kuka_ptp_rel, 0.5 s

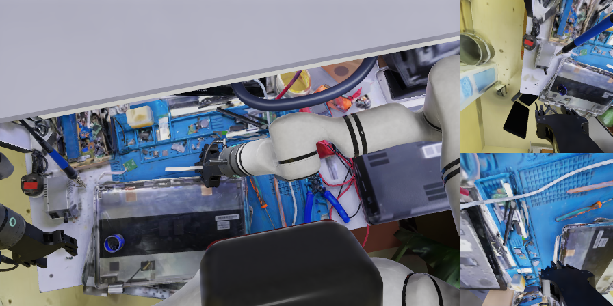R joints 63 97 -153 -101 50 50 196, 253 65 51, 13 47 -87, -99 16 -6, 10. L joints -31 -41 128 104 71 89 -220, 134 344 156, -38 -6 -92, 18 -98 -1, 53. Camera 147 22 850, 15 -3 -99, -19 -98 0

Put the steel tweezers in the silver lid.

R: PTP_REL {A1 5.89, A2 7.38, A3 0.64, A4 2.72, A5 1.32, A6 1.90, A7 0.31}
R: GRIP(0.0)
L: GRIP(53.9)
